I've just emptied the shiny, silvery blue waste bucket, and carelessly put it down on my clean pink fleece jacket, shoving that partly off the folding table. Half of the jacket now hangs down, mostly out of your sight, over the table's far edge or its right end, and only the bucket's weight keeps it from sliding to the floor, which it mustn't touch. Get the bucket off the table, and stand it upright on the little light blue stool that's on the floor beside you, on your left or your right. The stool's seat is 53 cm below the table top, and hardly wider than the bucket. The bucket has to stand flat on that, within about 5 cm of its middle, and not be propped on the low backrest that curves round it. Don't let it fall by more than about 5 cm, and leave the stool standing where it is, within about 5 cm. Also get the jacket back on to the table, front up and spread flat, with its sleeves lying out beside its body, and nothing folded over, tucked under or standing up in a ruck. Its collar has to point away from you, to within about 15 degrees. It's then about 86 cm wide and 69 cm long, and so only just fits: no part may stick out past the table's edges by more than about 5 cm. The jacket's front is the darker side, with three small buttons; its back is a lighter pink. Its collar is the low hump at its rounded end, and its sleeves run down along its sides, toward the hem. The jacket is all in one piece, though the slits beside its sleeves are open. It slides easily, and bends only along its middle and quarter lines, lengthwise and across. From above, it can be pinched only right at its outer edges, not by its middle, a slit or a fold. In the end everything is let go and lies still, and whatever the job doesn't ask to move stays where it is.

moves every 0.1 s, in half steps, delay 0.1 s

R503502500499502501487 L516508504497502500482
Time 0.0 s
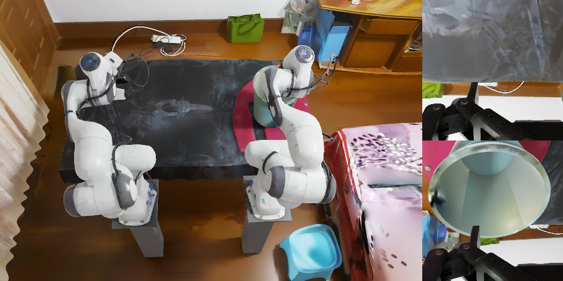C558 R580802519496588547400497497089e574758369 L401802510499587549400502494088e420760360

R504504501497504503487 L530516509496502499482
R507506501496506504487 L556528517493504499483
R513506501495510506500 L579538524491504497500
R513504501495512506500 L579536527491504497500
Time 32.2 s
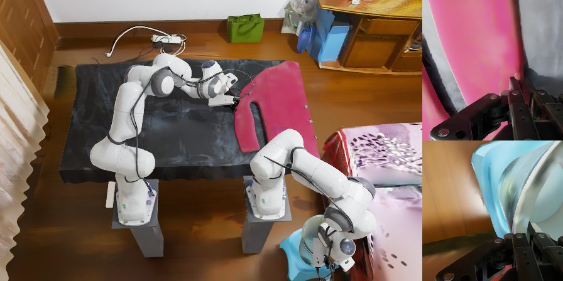C558 R652974369501599511512489599005e629806373 L539897548543590491412544519009e444771488

R499532499
R499534499
R499534499
R497534497
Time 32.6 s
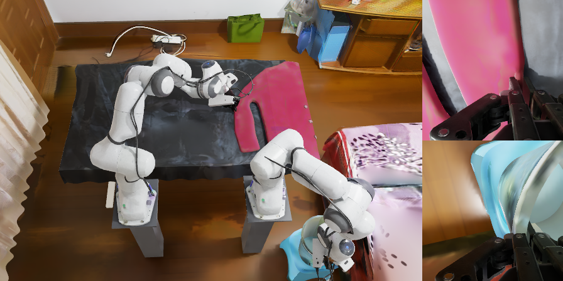C558 R652977369501599511512489599005e630808373 L539897548543590491412544519009e444771488

R497534497
R497532497
R500500500
R500500500
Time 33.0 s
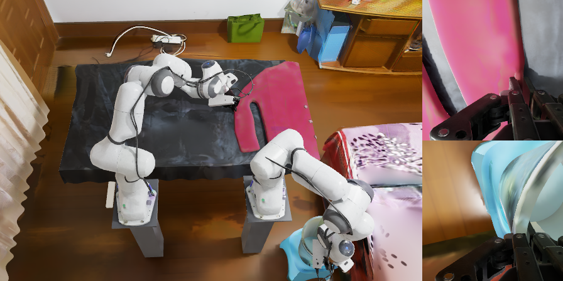C558 R653979369502599511512489599005e630810373 L539897548543590491412544519009e444771488

hold
hold
R499500501500500500540 L503482500
R499500501500500500540 L506464500496500499491
R499500501500500500540 L508434500494500497491
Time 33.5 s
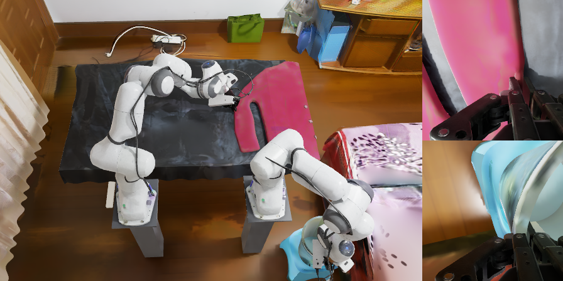C558 R653979369502599511512489599017e630810373 L539897549543590491412544519009e444771488

R497500500500500500540 L513408498490498496491
R496500502500500500540 L514404494487498496491
R496500502500500500528 L515394490484496496491
R496500502500500500516 L517392488483496495491
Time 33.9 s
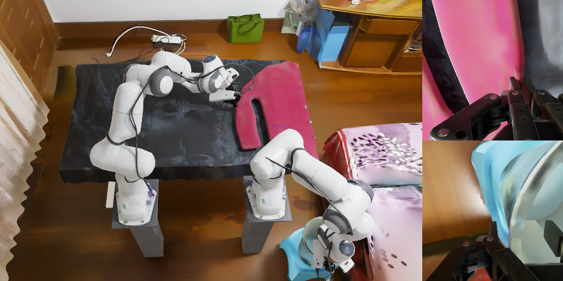C558 R653979369502599511512489599066e630810373 L541886550543590490412544519009e443767486

R496500502 L518390487483494495491
R496500502 L524390486481494494491
R496500502 L529390486481492494491
L534392488481492494491
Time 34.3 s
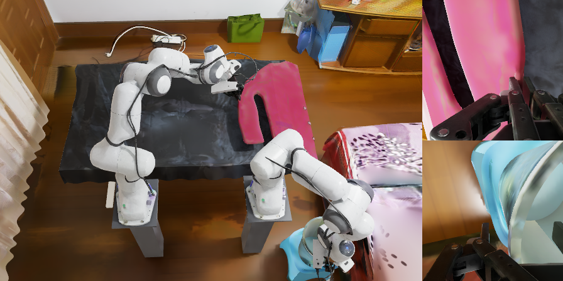C558 R653979369502599511512489599070e630810373 L543874550544589487413546517009e442763483

R497488500 L538392489483492492491
R499476499 L541392492483492492491
R500464497 L542394493483492492491
R501430499 L551382493481490491491
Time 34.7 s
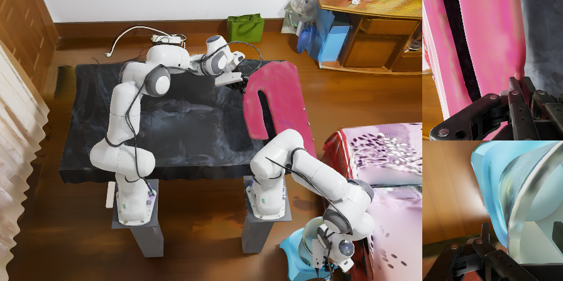C558 R653978369502599511512489599070e629809373 L548861550547587483414549512009e442760480

R501402499 L559368492481490491491
R501374501 L572358493483488486491
R499358504 L579354495482488484491
R496350507 L585356494482488481491
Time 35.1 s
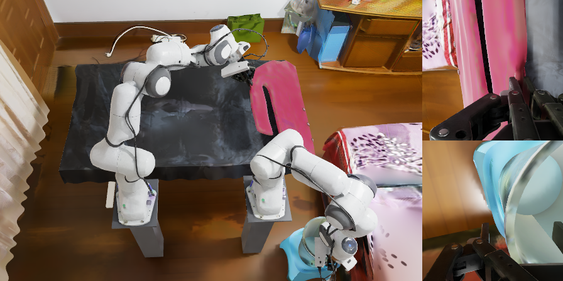C558 R654965368503600509512490599070e628796374 L559842550553583481416555505009e444759479

R493350510 L585358497482488481491
R493352510 L578354499482488478491
R496354510 L572350499482488478491
R497356509 L545342498484490479491
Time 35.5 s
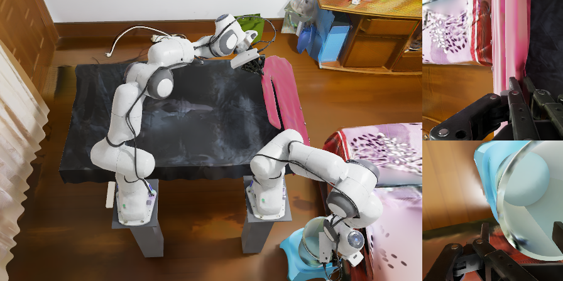C558 R653947368502599510512490599070e624779378 L568826550560578481420560498009e446759478

R497356509 L521336498485494481491
R500356508 L497330494488496483491
R502356507 L478324491488496486491
R503394506 L477362487491498489491
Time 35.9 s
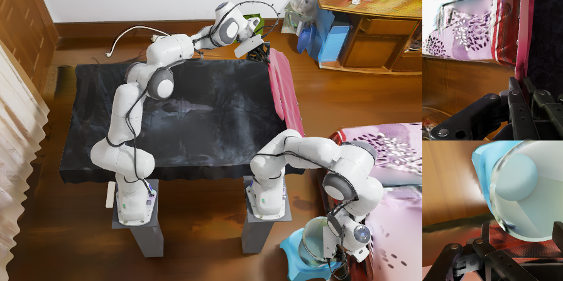C558 R652925368502599511512488599070e616760387 L572805551566573481425566492009e446758476

R506398505 L457360484491498492491
R509398505 L443360482491498495491
R510412504 L433362481491500495491
R513424501 L430364478491500495491
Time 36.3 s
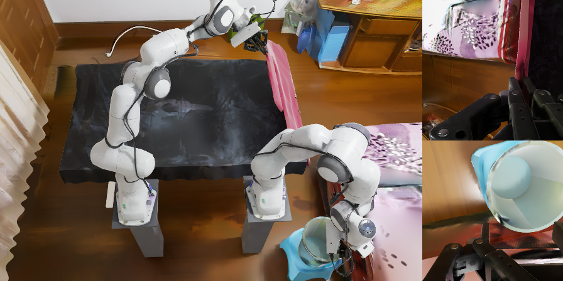C558 R651912369502599511512488599070e609749396 L565790552567572482426566490009e443754474

R514436500 L433374478493500496491
R514458500 L431388477493502499491
R514474500 L430398475493502499491
R517486499 L430404475493502499491
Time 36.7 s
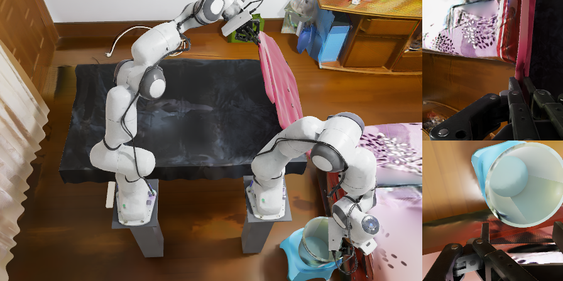C558 R651905369502599511513489599070e605744401 L556778551566573482425565490009e439750470

R518490498 L420416477493502502491
R520490497 L413424476495504506491
R520490497 L409432475493504507491
R520490497 L404442476495504509491
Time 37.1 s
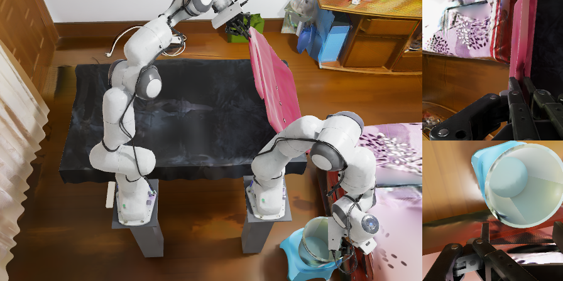C558 R651905369502599511513489599070e605744401 L544771551563576481422562490009e436747468

R518490495 L402452476495504511491
R513494495 L402456476498504511491
R507498496 L399470477499506513491
L396482477499506513491
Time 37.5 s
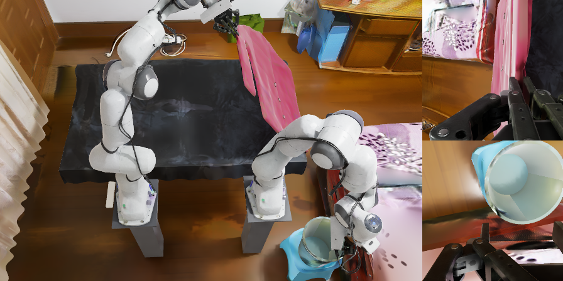C558 R653904369502599511512489599070e605744402 L531768550557579479418556488009e432745466

L395496478500506514491
L393508477500506514491
L394518475502506516491
L397520472502506516491
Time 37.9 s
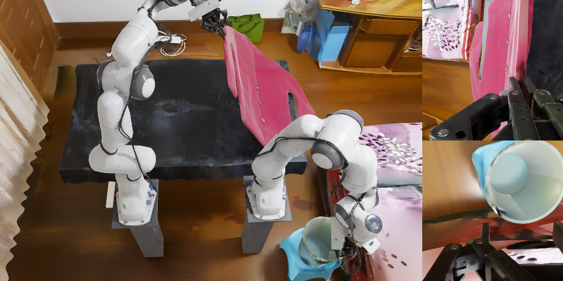C558 R653903368502599511512489599070e605743402 L517769550552582478415551489009e429742463

L396522471501504517491
L394522470502504518491
L394520472503504517491
L419506476503504514491
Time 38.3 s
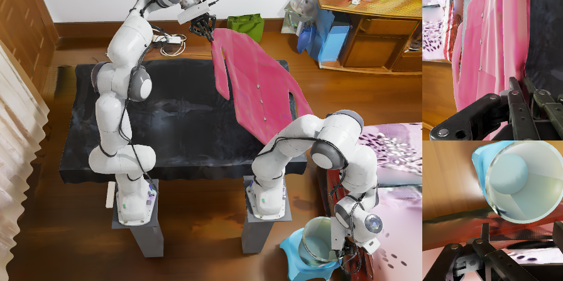C558 R653903368502599511512489599070e605743402 L502776549545586476411543489009e426740458

L423502477503504511491
L430500475503504511491
L433504475502504510491
L441504475500506508491
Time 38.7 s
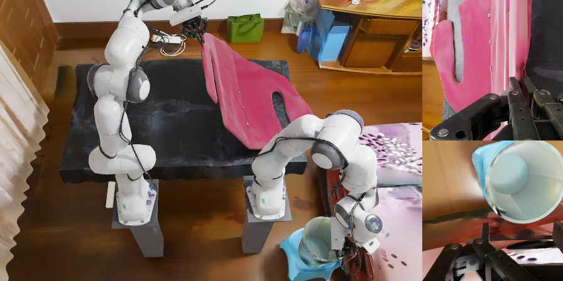C558 R653903368502599511512489599070e605743402 L494778549541588478409540489009e425738455

L451502473500506508491
L465498473500506506491
L475496474500506506491
L478494474499506504491
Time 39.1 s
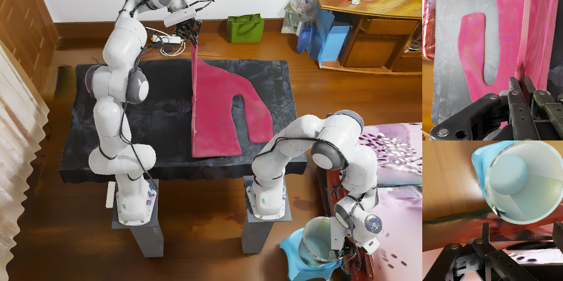C558 R653904369502599511512489599070e605744402 L488780549538590478407536489009e424737453

L478494474499506504491
L477494475500506503491
L474496475500506503491
L477494475500506503491
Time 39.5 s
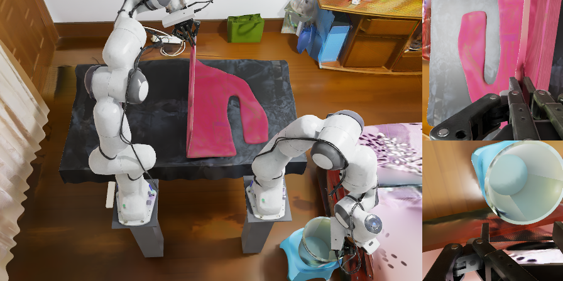C558 R653904369502599511512489599070e605744402 L485781549536590478407535489009e424737452

L482492475500506503491
L489490476499506501491
L492488476499506501491
L495488476499506501491
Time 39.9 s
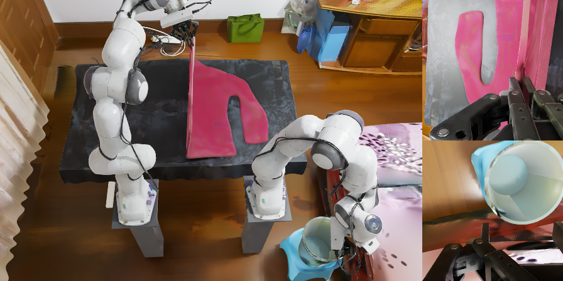C558 R653904369502599511512489599070e605744402 L484781548536591478407534489009e424737451

L495488476499506501491
L495488479
L497490486
L500496492
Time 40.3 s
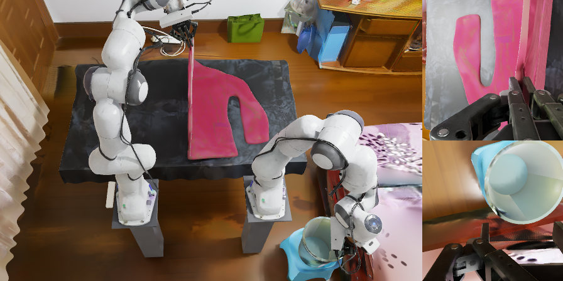C558 R653904369502599511512489599070e605744402 L483780546535591477406533491009e424736451

hold
L503504500
L503504503
L502502504
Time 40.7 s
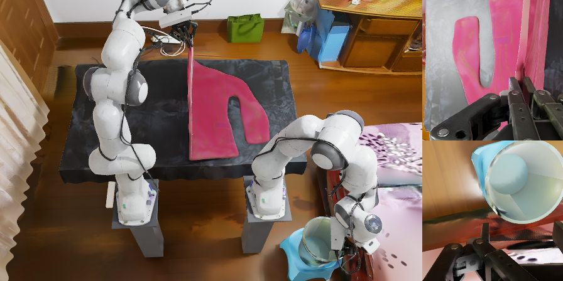C558 R653904369502599511512489599070e605744402 L483780545534591476406533492009e424736450

L503500506
L503498506
L503498506
L486506503
L469514504501500501491
L443524502
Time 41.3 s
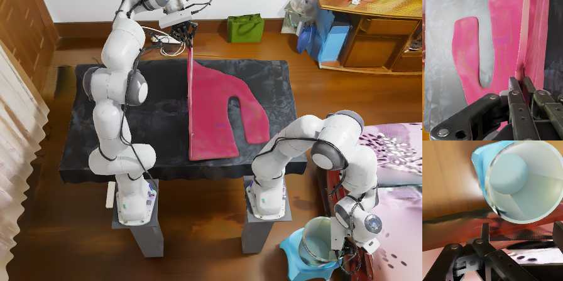C558 R653904369502599511512489599070e605744402 L481780545534591476406533491009e423736449

L421532500502502504491
L419532496503502506491
L413534493504502507491
L412534492503500508491
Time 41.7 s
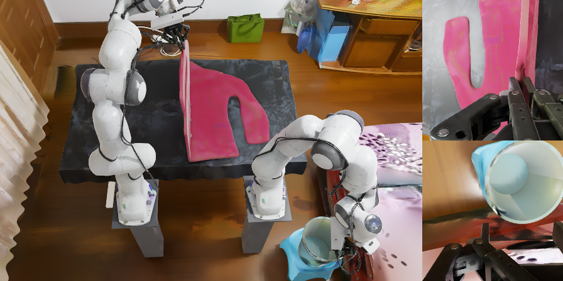C558 R653904369502599511512489599070e605744402 L471785546533591475406532493009e422735448

L411536490503500508491
L408538490503500508491
L406540492504500507491
L406542492504502507491
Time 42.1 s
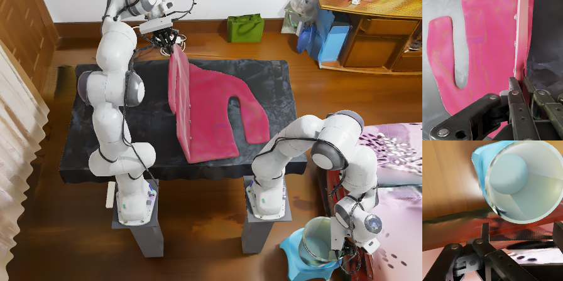C558 R653904369502599511512489599070e605744402 L458791545530592475405529493009e421734445

L408546490504502507491
L411550490504502507491
L412552492504502507491
L415556492504502507491
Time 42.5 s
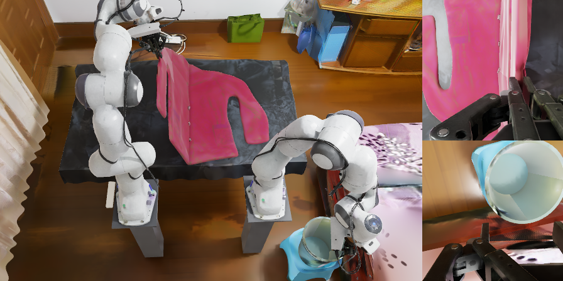C558 R653904369502599511512489599070e605744402 L446797545528593475404527495009e420734444

L416560493504502507491
L419564490503502506491
L419564490503502506491
L416562490503504506491
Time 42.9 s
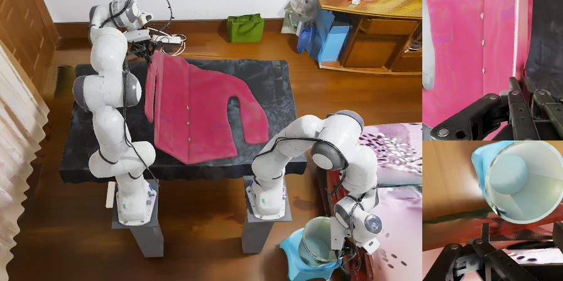C558 R653904369502599511512489599070e605744402 L434806544526593475403526495009e418734442

L418560489503504506491
L419560490503504506491
L419562490503504506491
L420564491503504506491
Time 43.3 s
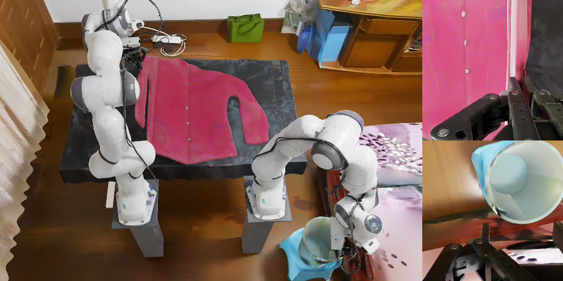C558 R653904369502599511512489599070e605744402 L422815544524594476403524497009e417733442

L423568494503504506491
L425572495503506503491
L428576498503506503491
L428580501503506503491
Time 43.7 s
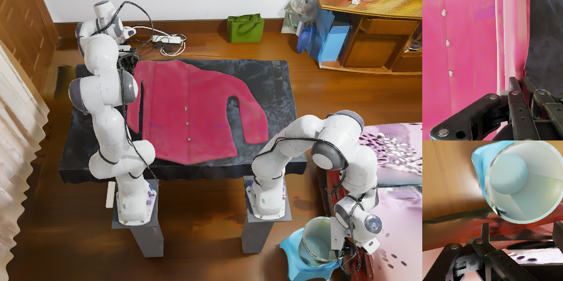C558 R653904369502599511512489599070e605744402 L411824542523595477403523500009e415734443

L429582502503506503491
L429582502503506503491
L429582502503506503491
L428582504503506503491
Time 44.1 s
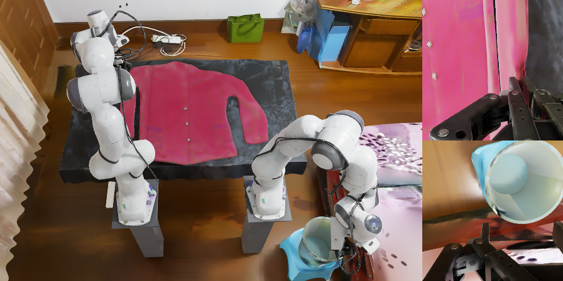C558 R653904369502599511512489599070e605744402 L401835541522595478403523503009e413734445

L428582504501506501491
L428584504503506503491
L431586504504506501491
L431588504506506503491
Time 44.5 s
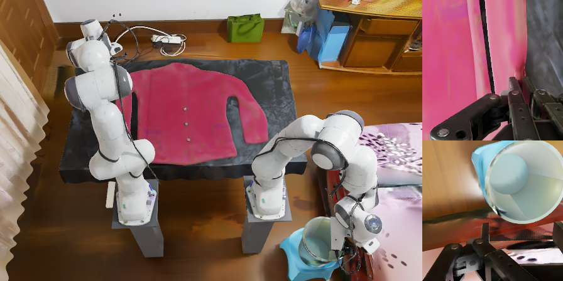C558 R653904369502599511512489599070e605744402 L392846541522595478403524506009e410736449

L434590504506508503491
L434590504507508504491
L435590502507508504491
L436592501507508504491
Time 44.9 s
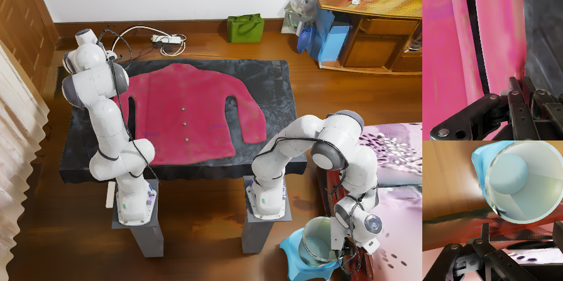C558 R653904369502599511512489599070e605744402 L382860541522596482404524510009e405739454

L436592501509508503491
L439594501507506501491
L445598500507506501491
L449600502508506500491
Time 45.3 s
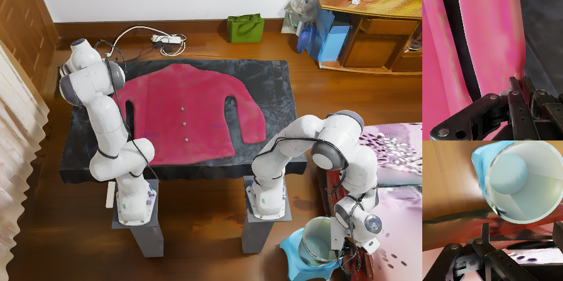C558 R653904369502599511512489599070e605744402 L373872541521597485404523515009e401742459

L452598502508506500491
L466574501507504498491
L472568501507502498491
L476560499507502498491
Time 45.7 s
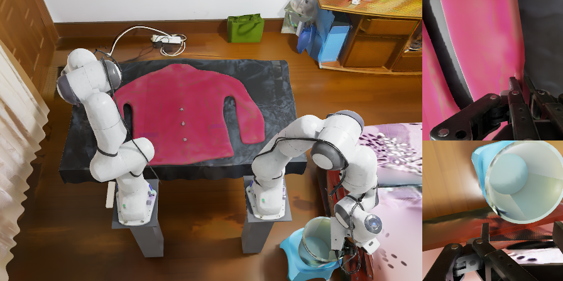C558 R653904369502599511512489599070e605744402 L368882541520597488404522518009e397745463

L476556499507502498491
L479554499506500500491
L480550498506500500491
L484540499
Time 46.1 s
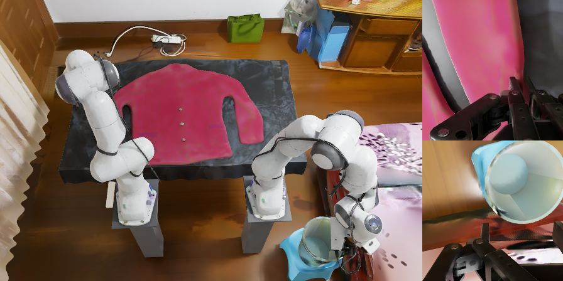C558 R653904369502599511512489599070e605744402 L365889541521597491405522520009e394748466

L487534499
L489532498
L487532499504500498491
L487532499
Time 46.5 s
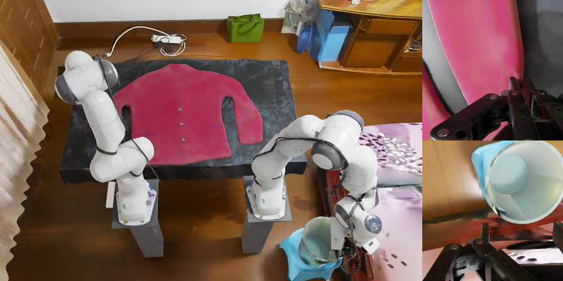C558 R653904369502599511512489599070e605744402 L364892541521598492405522521009e393750467

L486534498
L487532499
L492528500
L494522500
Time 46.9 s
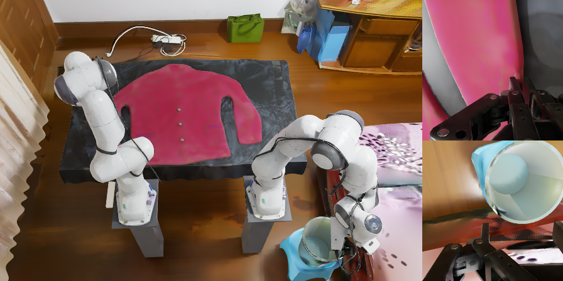C558 R653904369502599511512489599070e605744402 L362894540521598493405522521009e392750468

L496518502
L496516502
L496516502
L496516502
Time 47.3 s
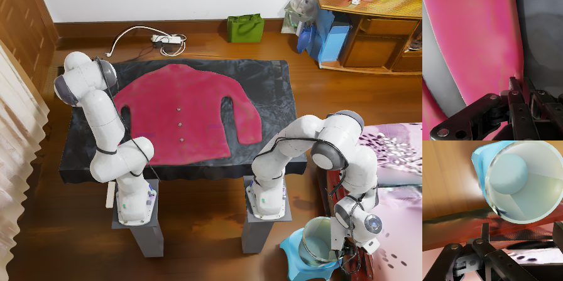C558 R653904369502599511512489599070e605744402 L362895540521598493405522521009e391751468

L496512502
L496508502
L494502503
L497500503
